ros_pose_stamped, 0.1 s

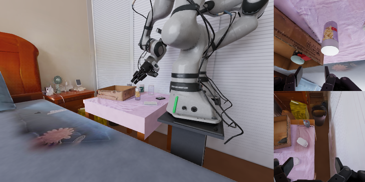R 350 -276 395, 48 -2 -88, -2 -100 1, 89. L 385 79 136, 40 56 -73, -87 47 -11, 52. Camera -120 759 234, 56 -80 -19, -82 -57 0
right_pose: {position: {x: 0.3498, y: -0.2762, z: 0.3953}, orientation: {x: 0.969, y: -0.008, z: 0.246, w: 0.008}}
right_gripper: {position: 0.0892}
left_pose: {position: {x: 0.3854, y: 0.0790, z: 0.1364}, orientation: {x: -0.492, y: 0.788, z: 0.143, w: 0.341}}
left_gripper: {position: 0.0518}

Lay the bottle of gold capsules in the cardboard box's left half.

left_pose: {position: {x: 0.3453, y: 0.0608, z: 0.1368}, orientation: {x: -0.424, y: 0.788, z: 0.202, w: 0.399}}
